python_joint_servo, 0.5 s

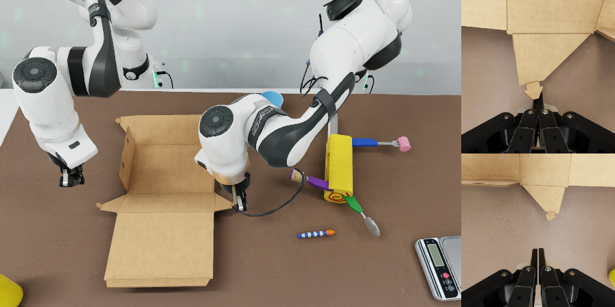R joints -10 9 11 -109 -9 118 -86, 596 -409 146, -1 -11 -99, 100 6 -2, 4. L joints -17 53 -43 -63 41 96 29, 599 -5 45, -3 17 -98, -99 -13 1, 0. Camera 1064 -33 896, -59 -1 -81, -1 100 0
right.servo_j([-0.176, 0.155, 0.200, -1.902, -0.158, 2.061, -1.502])
right.gripper.move(0.004)
left.servo_j([-0.288, 0.929, -0.755, -1.097, 0.708, 1.679, 0.513])
left.gripper.move(0.000)

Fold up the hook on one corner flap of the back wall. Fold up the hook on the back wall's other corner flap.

right.servo_j([-0.156, 0.287, 0.174, -1.930, -0.269, 2.197, -1.297])
right.gripper.move(0.002)
left.servo_j([-0.287, 0.929, -0.755, -1.097, 0.708, 1.679, 0.513])
